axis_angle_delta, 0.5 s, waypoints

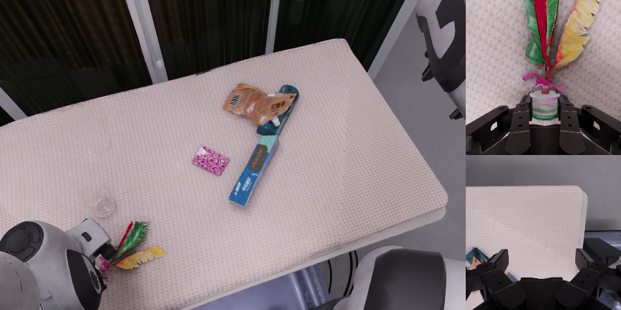R 335 -494 330, 0 0 -100, -100 1 0, 85. L 316 269 26, 0 0 -100, -89 -45 0, 27. Camera 98 13 893, 41 -15 -90, -35 -94 0

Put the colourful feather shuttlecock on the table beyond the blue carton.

right gripper: 8.5
left position: 0.1 -1.4 4.5; rotation: -0.11 0.03 0.99 2.0; gripper: 0.1
